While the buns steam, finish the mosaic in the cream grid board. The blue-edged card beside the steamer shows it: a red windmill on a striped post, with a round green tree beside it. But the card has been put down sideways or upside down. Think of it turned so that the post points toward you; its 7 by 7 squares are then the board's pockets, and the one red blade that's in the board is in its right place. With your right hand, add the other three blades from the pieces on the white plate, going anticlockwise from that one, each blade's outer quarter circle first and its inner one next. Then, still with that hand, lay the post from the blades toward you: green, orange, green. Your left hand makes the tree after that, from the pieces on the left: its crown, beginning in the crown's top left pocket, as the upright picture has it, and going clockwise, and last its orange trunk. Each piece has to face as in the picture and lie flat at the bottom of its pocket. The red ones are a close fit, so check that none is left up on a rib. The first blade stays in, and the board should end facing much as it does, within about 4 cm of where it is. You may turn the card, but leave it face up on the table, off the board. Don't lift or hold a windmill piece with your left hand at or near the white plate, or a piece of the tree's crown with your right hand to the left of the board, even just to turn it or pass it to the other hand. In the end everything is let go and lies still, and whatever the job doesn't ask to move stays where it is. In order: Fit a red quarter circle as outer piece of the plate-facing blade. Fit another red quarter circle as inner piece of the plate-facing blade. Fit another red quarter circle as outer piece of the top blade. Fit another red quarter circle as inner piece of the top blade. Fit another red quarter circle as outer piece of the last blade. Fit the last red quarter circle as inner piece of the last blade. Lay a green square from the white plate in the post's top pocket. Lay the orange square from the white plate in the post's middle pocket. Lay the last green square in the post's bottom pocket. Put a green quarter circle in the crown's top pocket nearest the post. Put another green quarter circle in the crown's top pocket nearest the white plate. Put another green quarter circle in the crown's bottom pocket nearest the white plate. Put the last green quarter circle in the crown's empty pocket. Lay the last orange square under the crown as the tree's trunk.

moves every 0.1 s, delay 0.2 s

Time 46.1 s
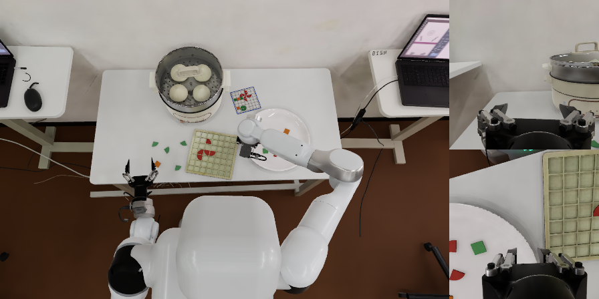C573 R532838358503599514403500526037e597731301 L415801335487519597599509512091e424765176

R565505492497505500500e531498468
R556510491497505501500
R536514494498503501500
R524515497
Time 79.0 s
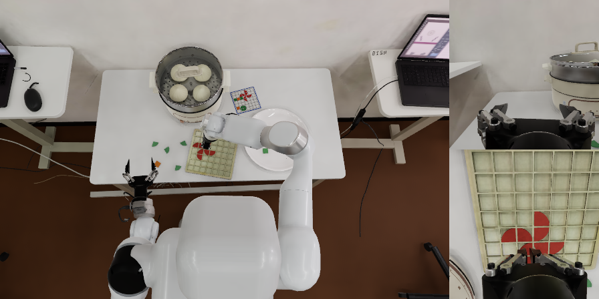C573 R478844363475597506477500403012e557715322 L415801335487519597599509512091e424765176

R567487499498532497506e551488487
R569495495496533497500e543487486
R570496499497533495500
R569497499497533496500
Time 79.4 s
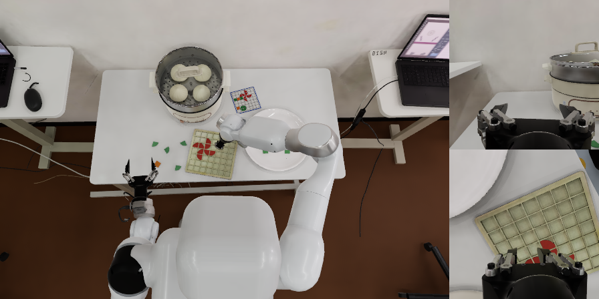C573 R501838362483598512439499421037e576712318 L415801335487519597599509512091e424765176

R567498498496533498500
R567501497495533499500e531489483
R567502498496532499500e527489484
R560505501497527497500
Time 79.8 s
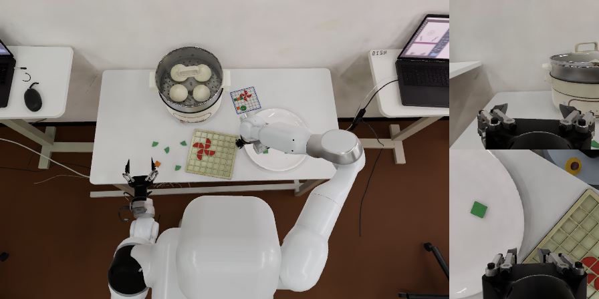C573 R528837360494599511410499457037e590709311 L415801335487519597599509512091e424765176

R551509501497523498500
R532513501498515500500
R520515500499509500500
R508510499499504500500
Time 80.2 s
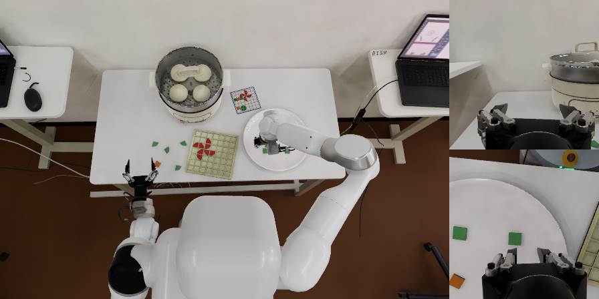C573 R548840359499600508400500491037e597708306 L415801335487519597599509512091e424765176

R503503499
R500499501
hold
hold
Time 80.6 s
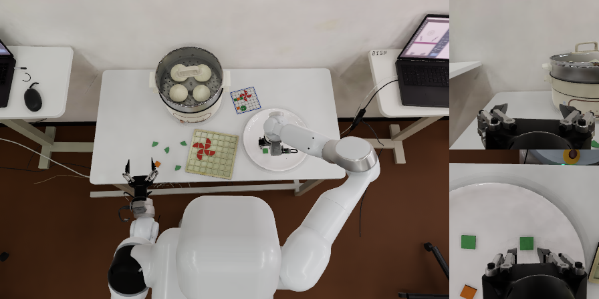C573 R552844358500600507400500496037e598710306 L415801335487519597599509512091e424765176

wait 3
R500504501
R501509500500499500500
R501510499
R501509497
R501506498500500500494
R501504498500500500494
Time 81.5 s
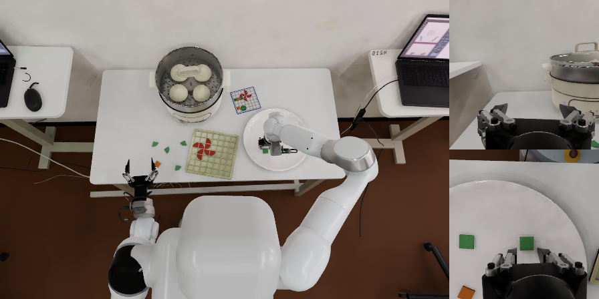C573 R552846359500600507400500496037e598711306 L415801335487519597599509512091e424765176

R501503499500500500484e496495503
R501502499500500500487e496495503
R501501500500500499491
hold
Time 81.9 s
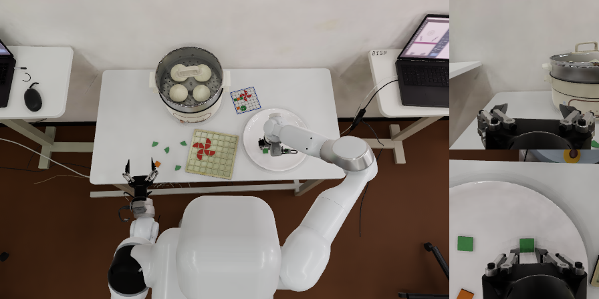C573 R552847358499600507400500495026e597711306 L415801335487519597599509512091e424765176

hold
hold
R500501499500500500507
hold
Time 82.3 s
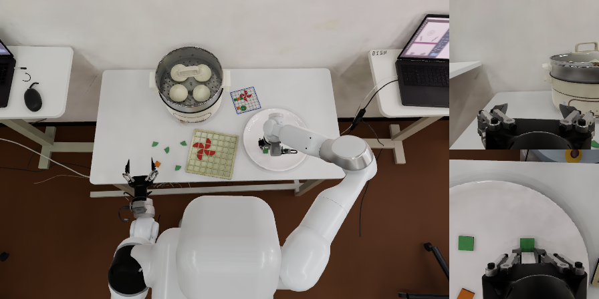C573 R552847358500600507400500495024e596710307 L415801335487519597599509512091e424765176

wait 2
R496490499
R492479499
R472473498501502501500
R455473498501505501500
R439482494500504501500
R434489494500503500500
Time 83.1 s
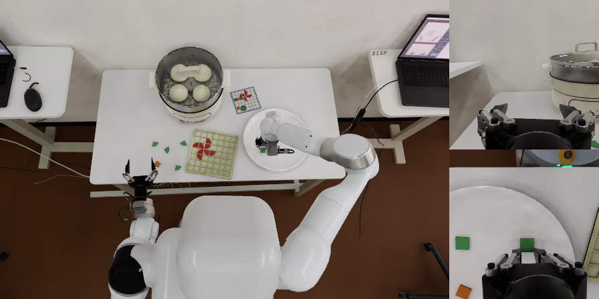C573 R546840357500600507400500499024e595708308 L415801335487519597599509512091e424765176

R432495492500503500500
R431498490500504500500e463518516
R432500490500504500500e462522514
R431502489500504501500
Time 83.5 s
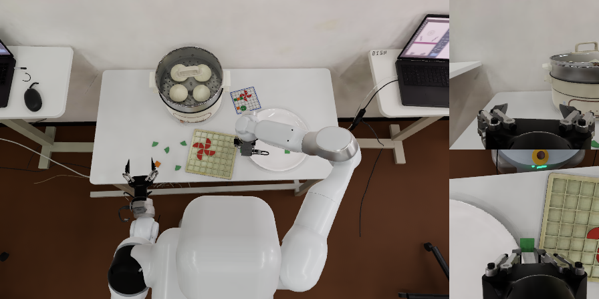C573 R522836355501600507400501507024e583709315 L415801335487519597599509512091e424765176

R433504490500504501500
R434506490500504501500
R445512492500503500500e459530503
R454518492499502500500e465533499
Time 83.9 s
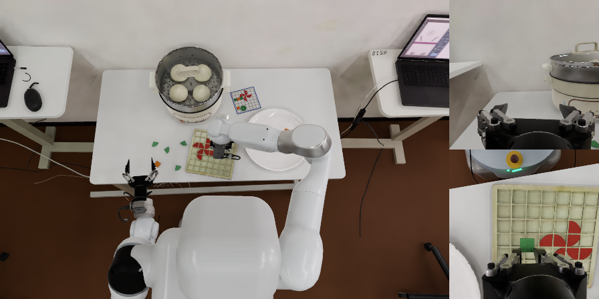C573 R496837352501600507401500515024e568717319 L415801335487519597599509512091e424765176

R471521493
R485520496
R496511500
R500504500e500507498
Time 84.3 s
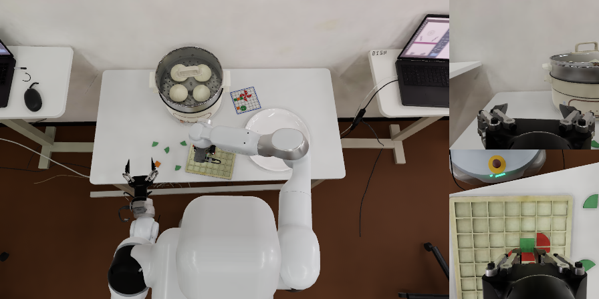C573 R481844350501600506402500518024e556727320 L415801335487519597599509512091e424765176

Re502505498
hold
R502500501
R502500502
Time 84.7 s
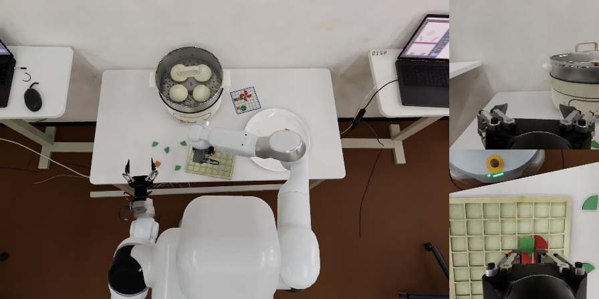C573 R480846349501600506402500518024e555730319 L415801335487519597599509512091e424765176

R502500502
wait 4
R501502499
R502504498500497500500
R501504498
R500502498
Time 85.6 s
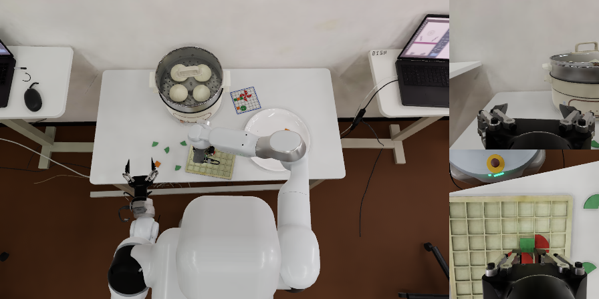C573 R481846350501600506401500517024e555730319 L415801335487519597599509512091e424765176

R498501498
R498501498
R498501498
R498501498
hold
hold
hold
R499500500500501500500
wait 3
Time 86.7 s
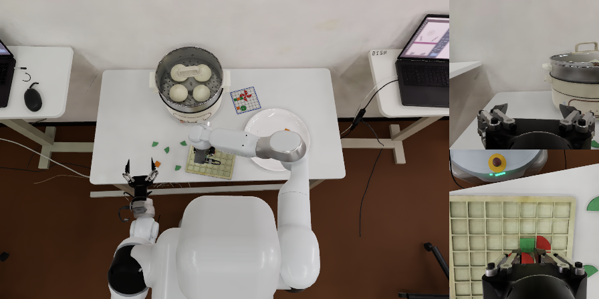C573 R481847349501600506401500516024e555730319 L415801335487519597599509512091e424765176

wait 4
R500500500500500500514
R500500500500500500509
R500500500500500500506
hold
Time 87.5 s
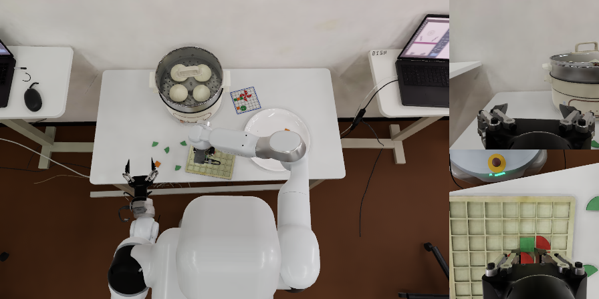C573 R481847349501600506401500516029e555730319 L415801335487519597599509512091e424765176

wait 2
R500499504
R501498508
R502498509
R501499508e502507497
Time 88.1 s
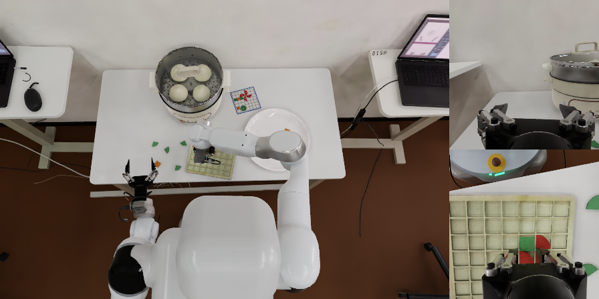C573 R481847350501600506401500516033e555730319 L415801335487519597599509512091e424765176

R500500505501500500487e503510496
R500503500500501501487
R501504495500501500491
R500502494
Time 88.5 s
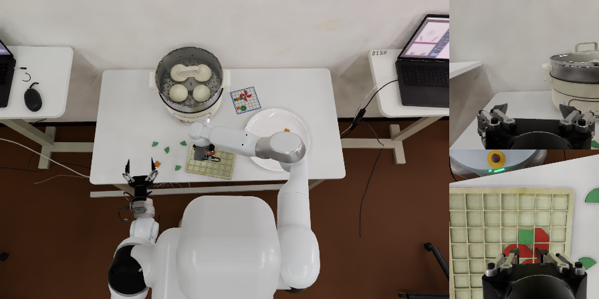C573 R481846353501600507401500516026e555732318 L415801335487519597599509512091e424765176

R499501492
R500500492e505508496
R501498495e506508496
R500496496
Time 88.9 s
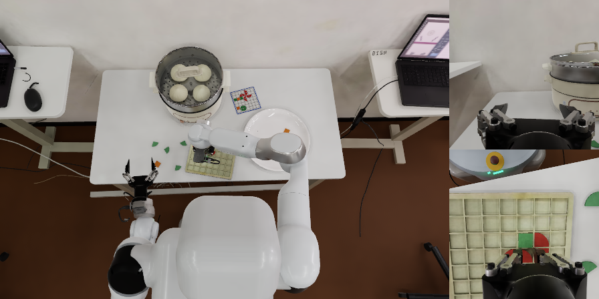C573 R481847351501600507401500517021e555733318 L415801335487519597599509512091e424765176

R500498496500500500488
R500500494500500500488
R500501493500499500492
R501502493
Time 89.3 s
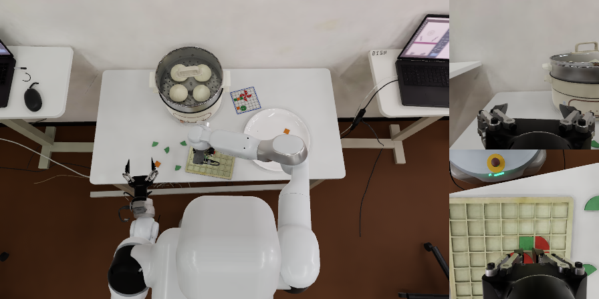C573 R480846349501600507402500517014e557735317 L415801335487519597599509512091e424765176

R502505496e504509496
R502507498e503511495
R501506498
R502502500
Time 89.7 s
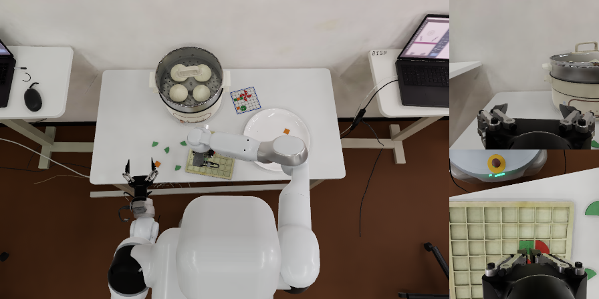C573 R480847347501600508401500516009e557736316 L415801335487519597599509512091e424765176

R502501500
R502501500
R502501500
R502501500
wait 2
R506490502
R511479504500501500500
R529473513500503500529
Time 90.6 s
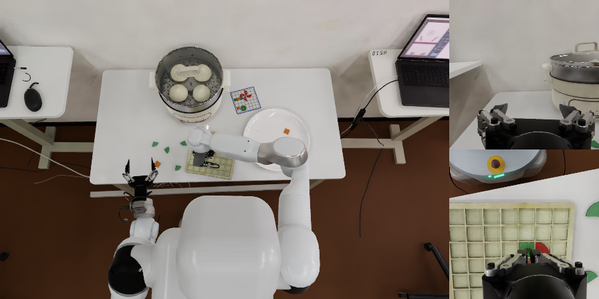C573 R481847347501600507401500516009e559737316 L415801335487519597599509512091e424765176

R545472521501504501529
R561480526501505500521
R565487527500506500505
R565492527500506500500
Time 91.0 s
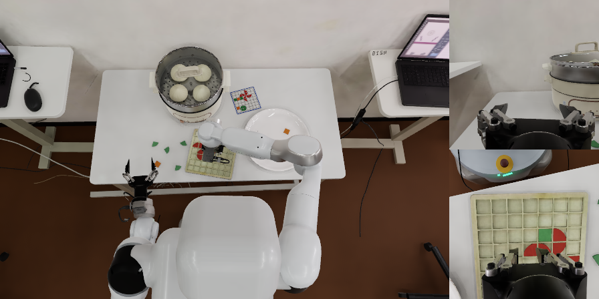C573 R494839351502600506402500519034e569732315 L415801335487519597599509512091e424765176

R565494527501506500500
R565496527501506500500
R566497528501506500500
R566497528501506500500e530498483
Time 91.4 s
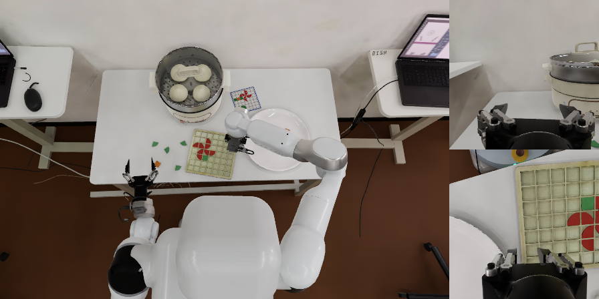C573 R518837359502600506403500526037e585728310 L415801335487519597599509512091e424765176

R567497527501506500500e526500483
R565500525500507500500
R566501525500507500500
R564502526501506500500
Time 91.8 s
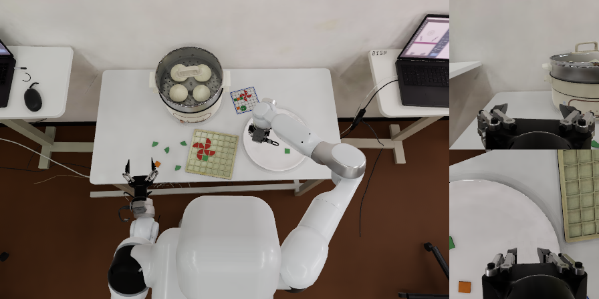C573 R544837369502600506405500532037e596726304 L415801335487519597599509512091e424765176

R564503526501506500500
R555506522500506500500
R547509519500505499500
R528512512
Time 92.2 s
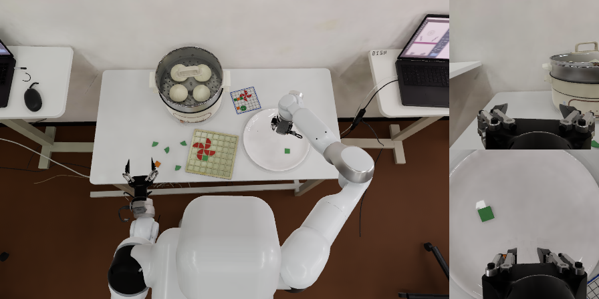C573 R568838378502600506408500538037e600725301 L415801335487519597599509512091e424765176

R513514507
R502510503
R499504502
R496500502
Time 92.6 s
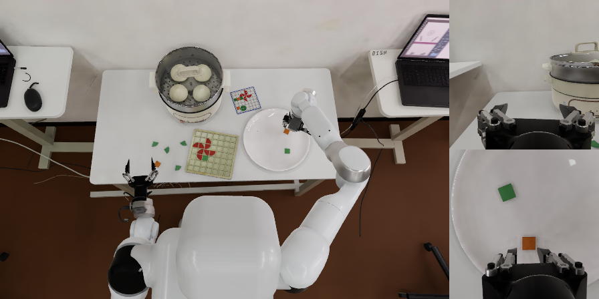C573 R580843382503600506409501542037e599727302 L415801335487519597599509512091e424765176

R496499502
R496499501
R496499501
R497499501
R497499501
R498499501
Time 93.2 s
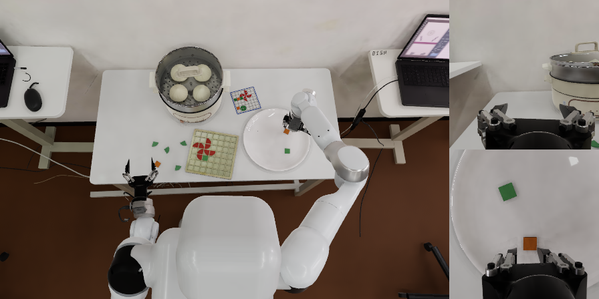C573 R580844382503600506409501541037e598728302 L415801335487519597599509512091e424765176

hold
hold
hold
R499505500500502500500
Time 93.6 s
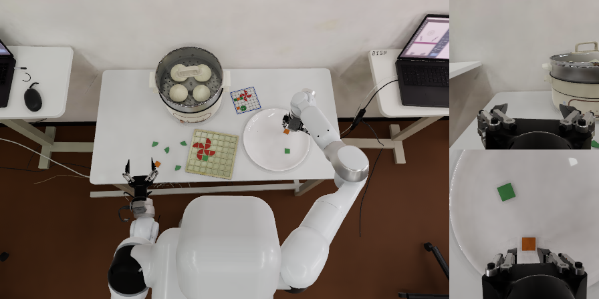C573 R580843382503600506409501541037e598728302 L415801335487519597599509512091e424765176

R498509500
R499511499
R500509499
R502506499500501500494
R502505499500501500494
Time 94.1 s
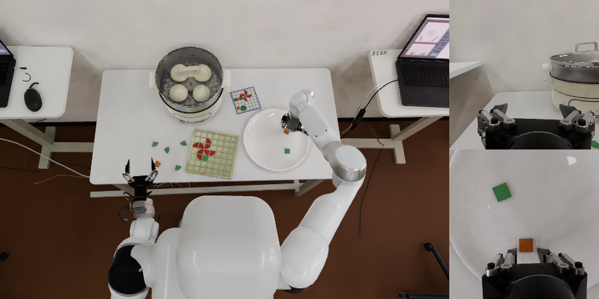C573 R579846382503600506410500543037e597729303 L415801335487519597599509512091e424765176

R503503499500500500484e499495502
R502502499500500500487e499494502
R502501499500500499491
hold
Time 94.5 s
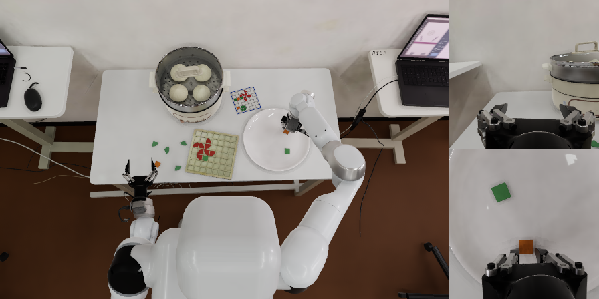C573 R579847382502600506410499543026e596729303 L415801335487519597599509512091e424765176

hold
hold
R501501499500500500507
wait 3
R495490497
R489479495
R468473489500497500500
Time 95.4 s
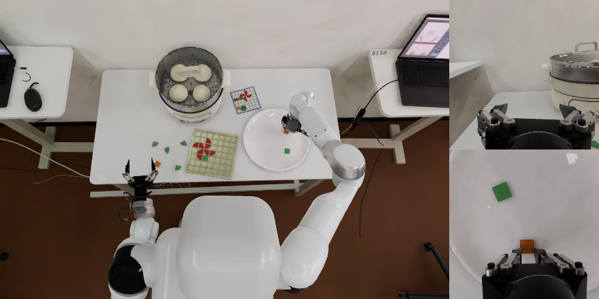C573 R579847382503600506410500543024e596727303 L415801335487519597599509512091e424765176

R452474484501496501500
R438482477501495502500
R437488475500495501500
R436493474500495500500
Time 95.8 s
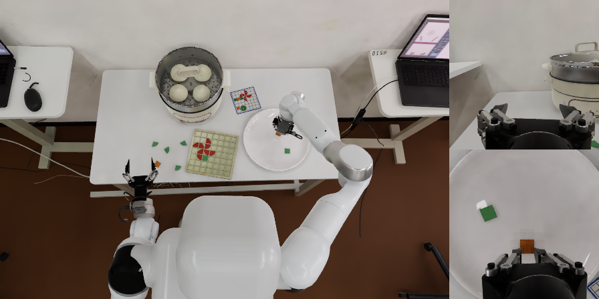C573 R565839376503600506409500541024e599724302 L415801335487519597599509512091e424765176

R433495475500494501500
R431496474500494501500
R432498474500494501500
R431499472500494501500e474517511
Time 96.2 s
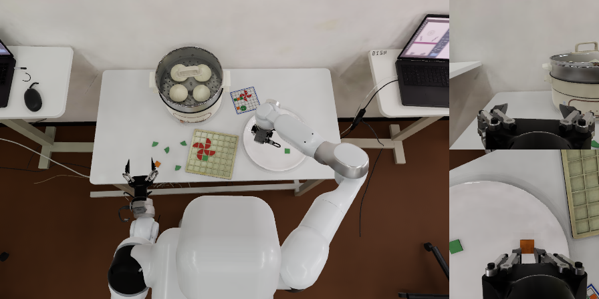C573 R541837366503600507407501536024e596725305 L415801335487519597599509512091e424765176

R432499472500494501500e470518511
R430501471499494501500
R431501472499494501500
R431503472500494501500
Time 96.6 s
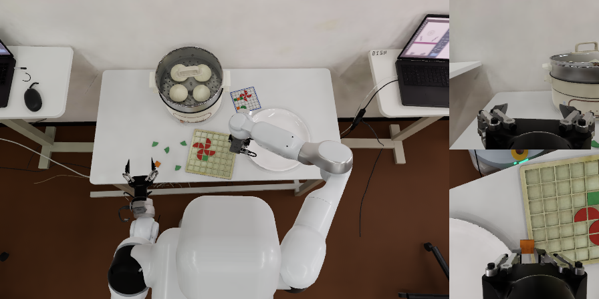C573 R516837356503600507405501530024e586730309 L415801335487519597599509512091e424765176

R432506471500494501500
R441511474500495500500
R450516479500496500500
R469518487
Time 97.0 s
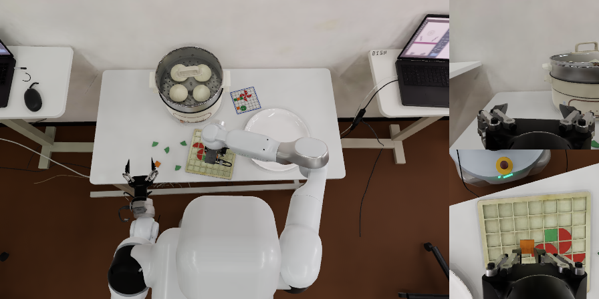C573 R491839346501600507403500524024e571735314 L415801335487519597599509512091e424765176

R482519492
R494512498
R498505500
R499500502
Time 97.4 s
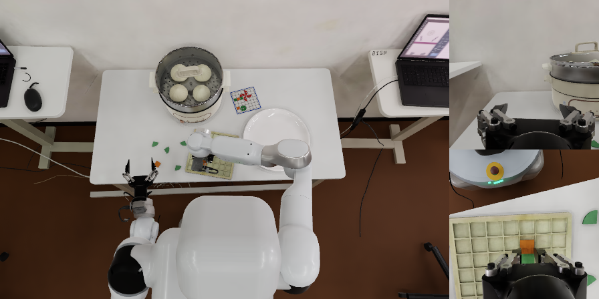C573 R480845341501600507402500521024e560739315 L415801335487519597599509512091e424765176

R500499502
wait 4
R500502502500499500500
R500504502500498500500
R500503500
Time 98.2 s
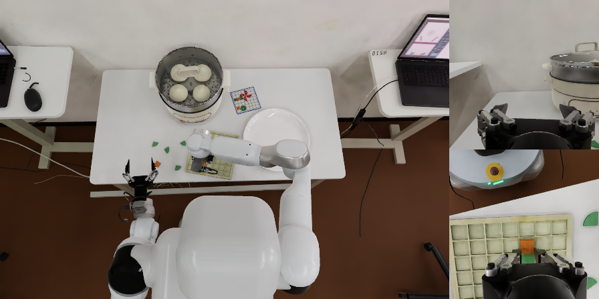C573 R480846341501600507402500521024e559740314 L415801335487519597599509512091e424765176

R500502499
hold
hold
hold
R500501498
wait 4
R501500500500499500500
hold
hold
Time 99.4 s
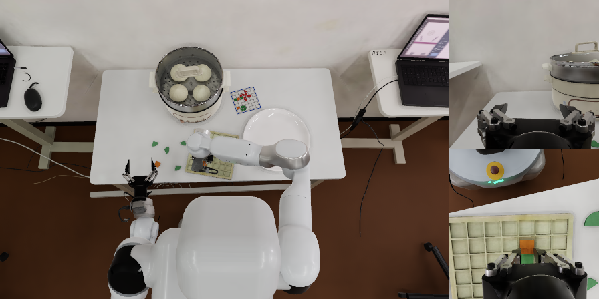C573 R480847342501600507402500519023e559740314 L415801335487519597599509512091e424765176

hold
hold
R501500500500499500514
R500500500500499500509
R500499501500500500506
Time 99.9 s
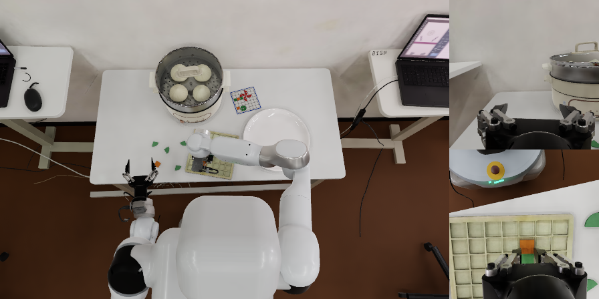C573 R480847342501600507402500518025e559740314 L415801335487519597599509512091e424765176

hold
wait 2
R501499505
R501498510
R501498511
